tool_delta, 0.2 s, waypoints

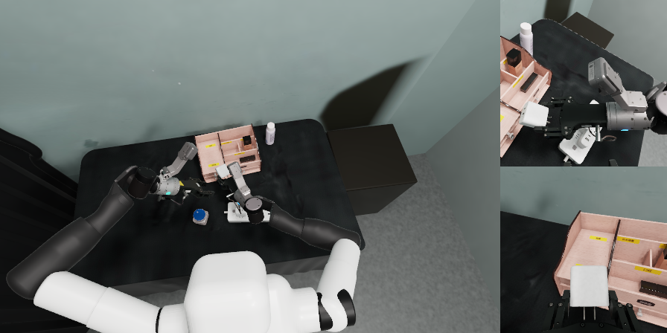R -126 1065 492, -49 43 76, 85 7 52, 48. L -174 943 382, 63 74 23, 59 -26 -77, 49. Camera 1240, -2 89 45, 100 2 0

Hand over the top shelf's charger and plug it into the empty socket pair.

R499502481500511500455 L520494522491498505499
